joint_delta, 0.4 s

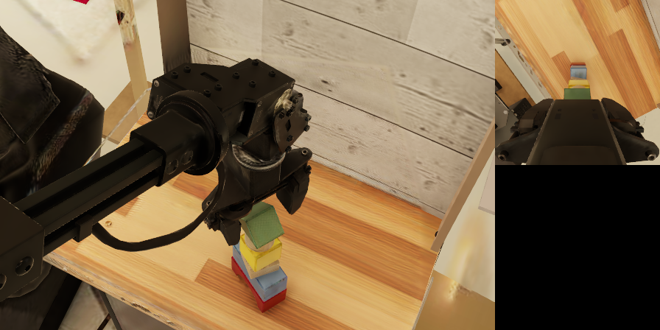R joints -10 -7 31 1 66 -69, 245 -44 150, 1 1 -100, 84 -53 0, 50. Camera -12 -155 636, 51 24 -83, 43 -90 0

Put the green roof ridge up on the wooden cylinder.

R500479464499558501501
